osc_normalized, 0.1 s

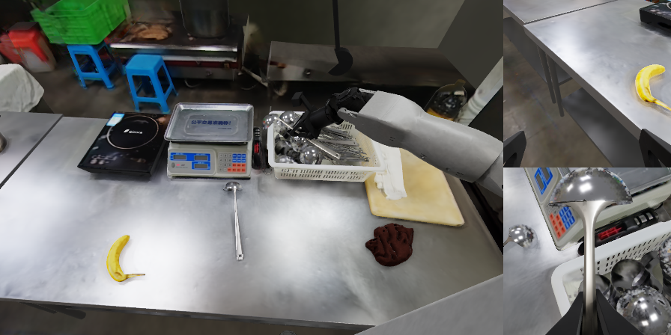R 505 -558 239, 64 23 -73, 31 -95 -3, 9. L 447 245 174, 93 0 -37, 0 -100 0, 89. Base. Head -47 50. Camera 184 -5 793, 44 -48 -76, -73 -68 1

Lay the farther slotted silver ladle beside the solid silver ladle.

[0.013, 0.148, -0.017, 0.040, 0.011, -0.029, 1.00, 0.000, 0.000, 0.000, 0.000, 0.000, 0.000, -0.98, 0.000, 0.000, 0.000, 0.000, 0.000]
